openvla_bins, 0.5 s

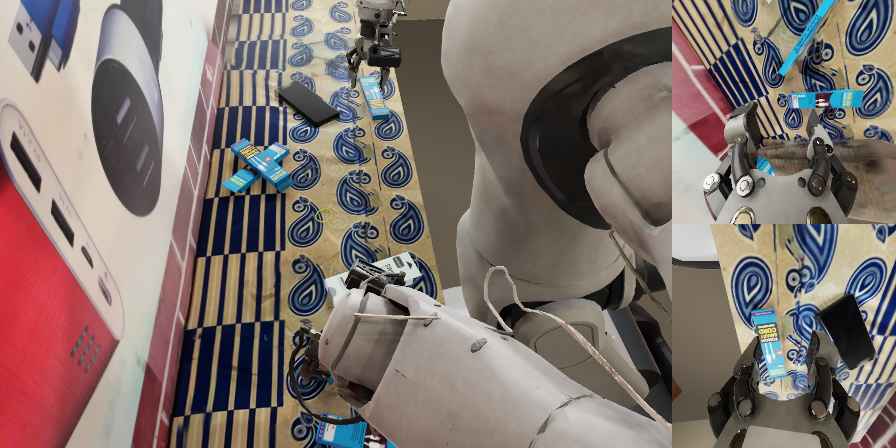R 72 -318 1229, -8 86 50, -99 -3 -10, 63. L 7 192 688, -15 34 93, 91 42 -1, 62. Camera 797, 0 -65 -76

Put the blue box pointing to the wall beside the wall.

144 118 153 148 119 98 130 139 119 165 99 161 165 130
